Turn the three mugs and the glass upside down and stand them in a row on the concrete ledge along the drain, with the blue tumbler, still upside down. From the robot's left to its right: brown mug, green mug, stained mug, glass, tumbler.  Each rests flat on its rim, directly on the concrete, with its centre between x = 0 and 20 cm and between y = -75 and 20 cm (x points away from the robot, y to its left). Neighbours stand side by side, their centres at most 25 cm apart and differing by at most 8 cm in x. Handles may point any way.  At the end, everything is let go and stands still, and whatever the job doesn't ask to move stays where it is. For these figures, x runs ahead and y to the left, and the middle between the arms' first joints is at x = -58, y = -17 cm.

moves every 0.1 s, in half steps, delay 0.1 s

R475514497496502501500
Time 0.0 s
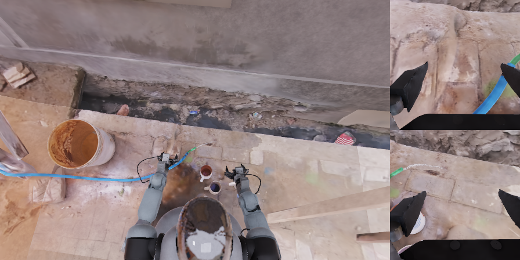C566 R558839341491559580599498512092e585782193 L453871374516559579598499482093e424795230

R451526494492502499500
R434534492488502502500
R439538494488504502500
R443540493486506500500e482522531
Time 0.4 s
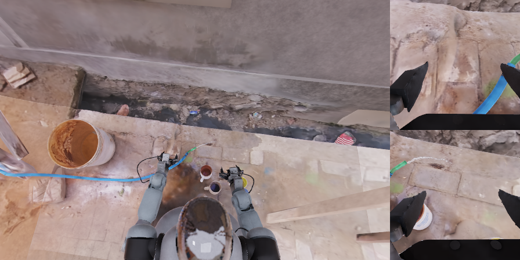C566 R549844340494564577600499510092e579785196 L453871374516559579598499482092e424795230

R445542493484506500500e491520537
R447538497486504500500
R449540494486504502500
R455540494484504502500e482518537
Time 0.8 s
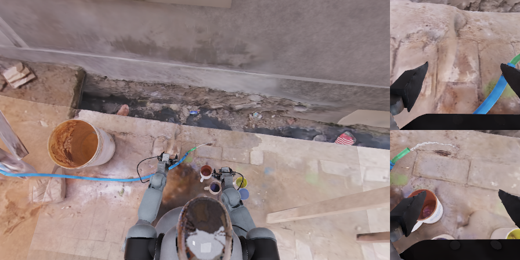C566 R539852338497572570600499505092e574790202 L453871374516559579598499482092e424795230

R461540495484506500500e491518541
R466536498486504498500
R461538495486504500500
R469536498486504498500
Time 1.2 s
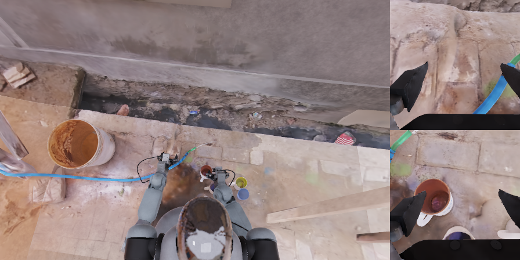C566 R531860337500579561600500500092e571793210 L453871374516559579598499482092e424795230

R471536496484504498500e520510562
R474530499486504498500
R476528501488504500500
R473532497492502501500e508504543
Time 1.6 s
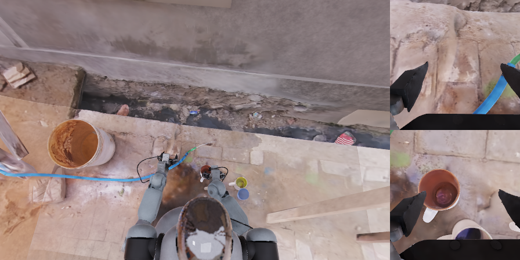C566 R526867336503585552600499496092e573795221 L453871374516559579598499482092e424795230

R477532497e519500538
R483530496
R486526498
R488520498e518498530
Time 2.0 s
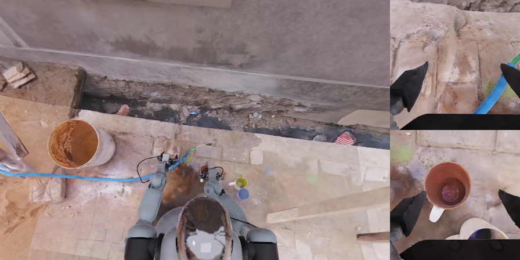C566 R522873336503587550600499495092e575796227 L453871374516559579598499482092e424795230

R488516498e527494535
R494512501
R492512499
R492514499e518494530
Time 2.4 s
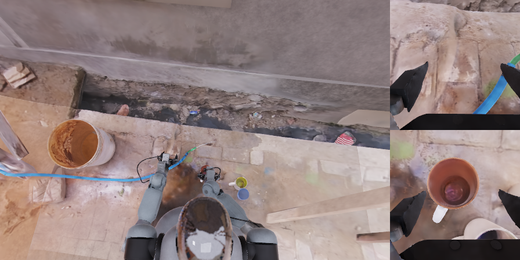C566 R520876335503587550600499496092e578795231 L453871374516559579598499482092e424795230

R490512499e525492537
R500506502
hold
hold
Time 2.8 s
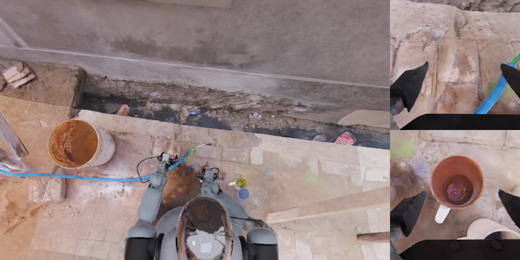C566 R518877335503587550600500496092e580794236 L453871374516559579598499482092e424795230

hold
R497514504
R491528511
R492536515
R496534517e503496542
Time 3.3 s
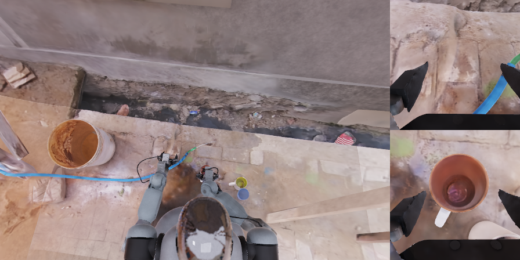C566 R517881337502587550600500496092e579795238 L453871374516559579598499482092e424795230

R502528516e510494543
R506522517
R501520510
R499516506
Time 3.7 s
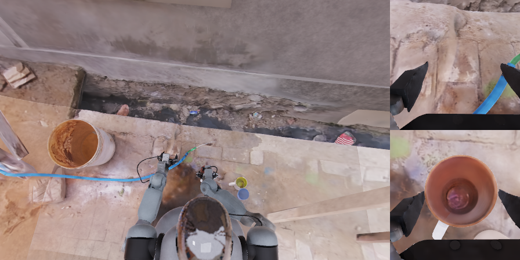C566 R517886340503587550600499496092e579794244 L453871374516559579598499482092e424795230

R497514508
R499512508e505496524
R499512508e505494526
R503510508
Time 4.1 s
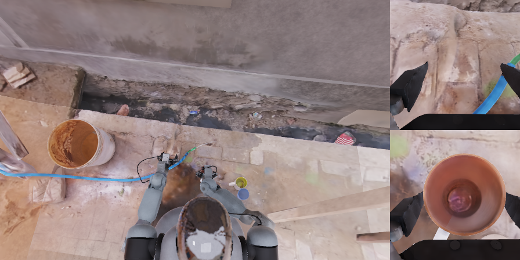C566 R517889341502587550600500495092e579794246 L453871374516559579598499482092e424795230

R501508504
hold
hold
hold
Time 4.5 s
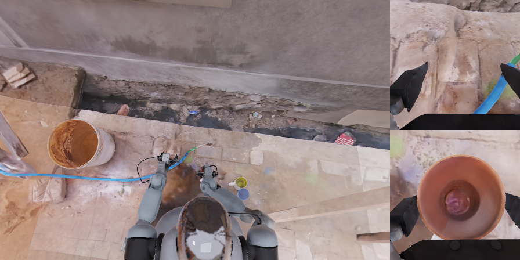C566 R518890342503587550600499496092e579793248 L453871374516559579598499482092e424795230

hold
hold
hold
hold
R500500500500500500460
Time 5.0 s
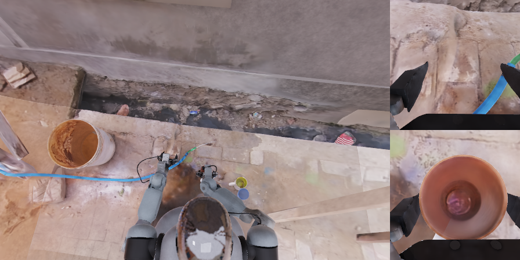C566 R517890342503587550600499496092e579793248 L453871374516559579598499482092e424795230

R500498500500500500460
R502498500500500498460
R502498500500500498460
R500474500500500500460 L507490491497500492500e479494497
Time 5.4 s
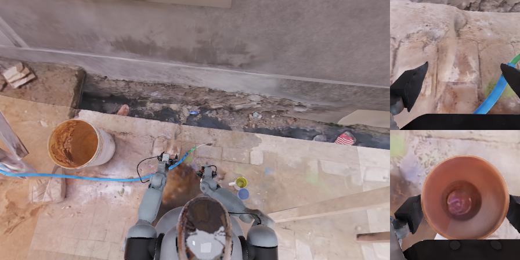C566 R517890342503587550600499496084e580793248 L453871374516559579598499482092e424795229

R500450502500500502490e527490503 L516482482496500484500e476492489
R495442507502502516490e544486496 L520476479495502478500
R493446509505502526490 L522476479492502471500
R495452509504504532490 L512472482490500471500
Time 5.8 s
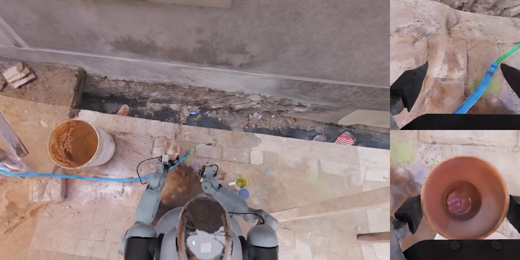C566 R517883342497587549600506495084e585791247 L457868370524560577597484482092e421793227

R491456505503504536490 L514472482490500469500
R489454509505504536490 L518472482492500469500
R489454509505506536490 L514476480492500471500e481492490
R487456508505506536490 L516476480492500469500e475490493
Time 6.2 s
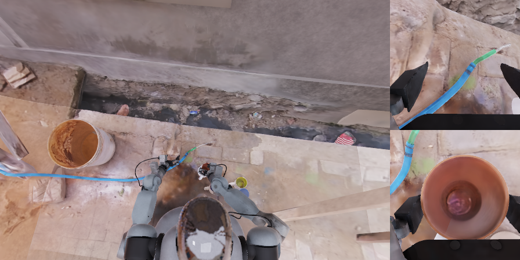C566 R514875343477583551595531493084e594788242 L461862366538558572591461484092e419793224

R487456510504504534490 L515478478492502469500
R485458510502504534490 L517478478490502469500
R483458512503504536490 L514478480490500471500
R483460512505504536490 L514478480490500471500
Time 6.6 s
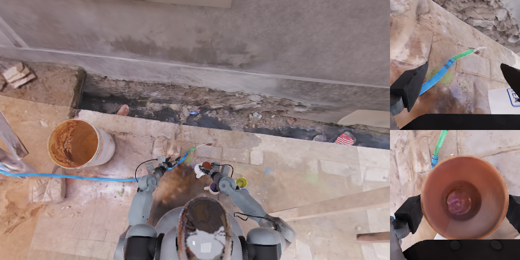C566 R511867344458573553583555491084e599786237 L465857361552552568579440486092e416791223

R487464512502506534490e501500474 L515480478490500469500e473488497
R487466512502506534490e495504476 L513480478490500469500e466486500
R481464512503506536490 L515486476490502471500
R481464512503506536490 L519484475490502469500
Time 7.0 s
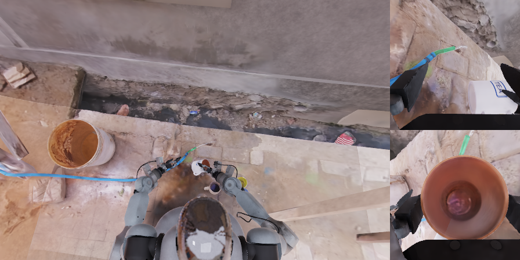C566 R507859346442559556566574490084e600785233 L469851357563543565562422490092e412789222

R481466512503504536490 L515482476490500469500e474488501
R481466512502504534490 L513482478490500469500e464484505
R481466512500506534490 L517486476490502471500
R481464510503506536490 L519486475488502469500
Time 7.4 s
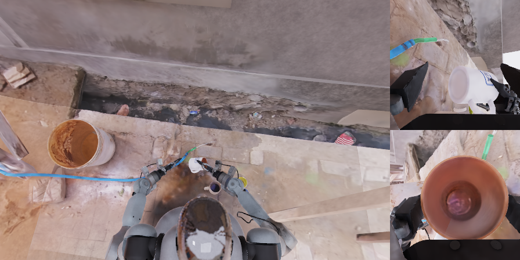C566 R502852348431542559544589489084e598786232 L472846353572531562542409496092e408787222

R481466510503504536490 L517482478490502469500e479490507
R481468510501504536490 L513482478490500469500e469486510
R481466512503506536490 L515486476488502471500
R484466514503506536490 L517486478488502467500
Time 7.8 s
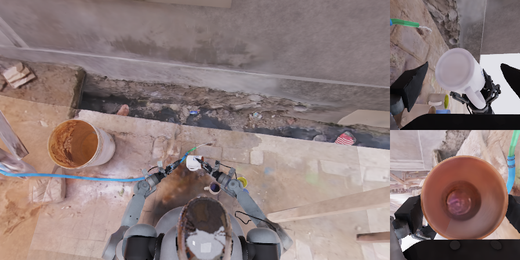C566 R498845350424522562519598490084e593789231 L476841348579517559520402502092e405786223

R485472512503504538490 L514484482490500465500
R493484509501502522490 L507496491494500481500e484492514
R501498506 L502504498e476488515
R501494504
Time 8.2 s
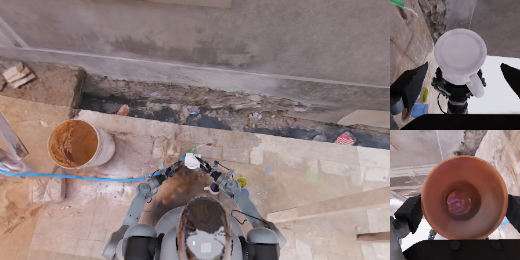C566 R495841351423506564500600490084e588791233 L479838345581506558502400508092e405786225

R501492504
R501492504
R501492504
R501494504
R500494502
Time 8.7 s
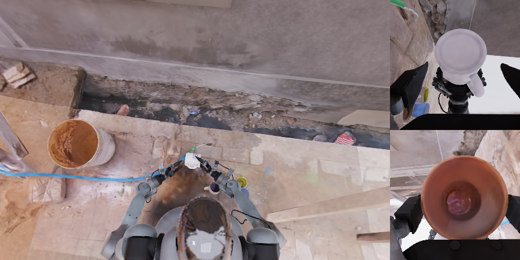C566 R495841351423506564500599490084e588791233 L479838345581506558502400508092e404785225

hold
hold
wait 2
L517498506
L534496514
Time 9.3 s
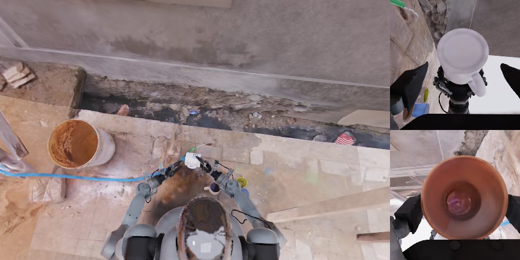C566 R495840351423506564500600490084e588791233 L479839345581506558502400508092e404786226

L543496521e496502529
L535496524e484496536
L526504517
L522504511
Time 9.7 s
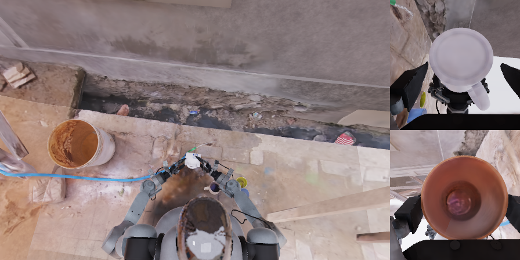C566 R495840351423506564500600490084e588791233 L486838350581506558501400508092e404786231

L519504510e487494524
L515502510e479490529
L513504506
L513502506
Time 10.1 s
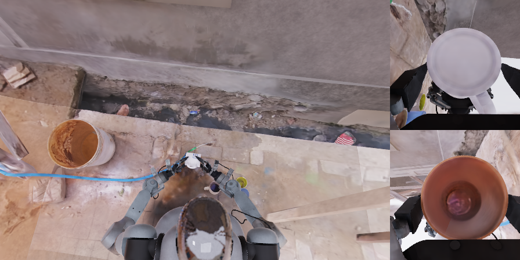C566 R495840351423506564500600490084e588791233 L489839352581506558502400508092e402785235

L511502509
L511500509e487492524
L507500505500500500460e479486525
L504502499500502502460
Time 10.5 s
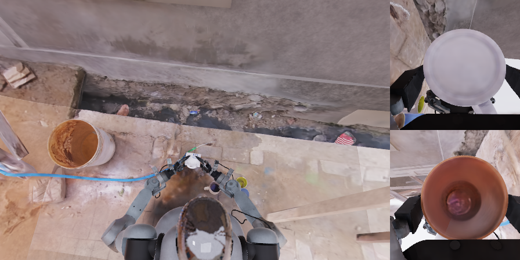C566 R495840352423506564499600490084e588791233 L492839354581506559501400508088e402785238

L502500498500500500460
L502500498500500500460
L502500500500500500460
hold
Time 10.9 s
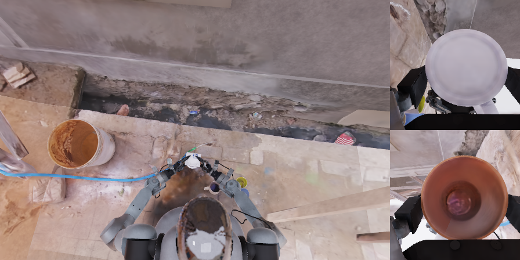C566 R496840352423506564499600490084e588791233 L492839354581506559502400508084e401784239

hold
R500502500500500500514
R500502498500500500509
R530502494500500500507 L479500507
R559504488 L453498514e471478522
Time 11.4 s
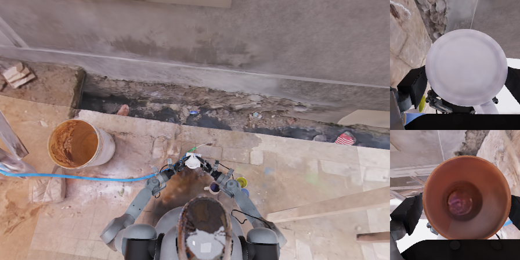C566 R496839351423505564499600491090e589791233 L492839353581506558502400508084e400784240

R558506493 L454500516e467476524
R545510492501496490500 L458502532503500510490
R541512487502490484500 L463502545504500516490
R535514491500492486500e546474516 L463496545503498512490
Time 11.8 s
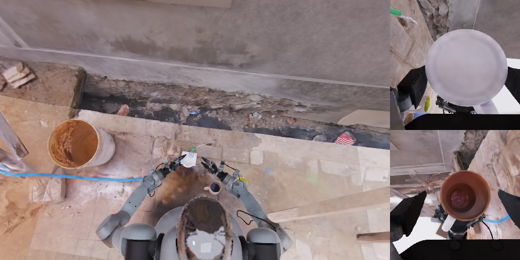C566 R506840349422508562503600491092e595788232 L483841357581510558506401508084e396781244

R531516490502488482500e550470526 L463496545504498514490
R534522480503478473500 L460502549503500522490e478476537
R533516490502486482500 L467496542504500516490e478476533
R533516492501488480500 L469494542506500515490
